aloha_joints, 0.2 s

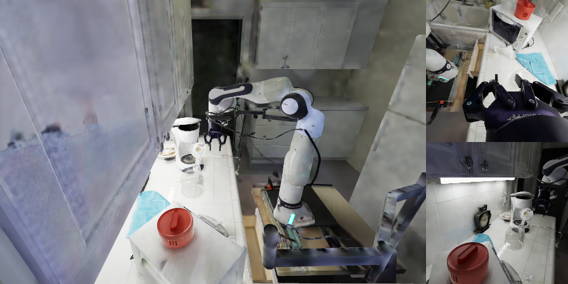R joints -20 -6 -21 -116 32 83 44, 405 -154 456, 4 70 -71, 100 2 8, 52. Camera 454 827 999, -3 -89 -45, -100 4 0
[-0.345, -0.099, -0.368, -2.030, 0.566, 1.444, 0.764, 0.59]

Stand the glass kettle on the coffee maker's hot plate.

[-0.528, 0.118, -0.444, -1.879, 0.766, 1.342, 0.805, 0.59]
